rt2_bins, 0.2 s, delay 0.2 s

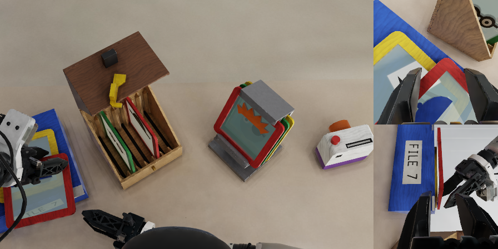R 201 174 84, 30 95 0, -1 0 100, 26. L 299 253 97, 50 -44 -75, -43 -87 23, 45. Camera -3 -3 859, 45 3 -89, 7 -100 1

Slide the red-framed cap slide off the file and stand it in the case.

0 135 132 128 128 128 152 173 127 128 127 129 128 129 114
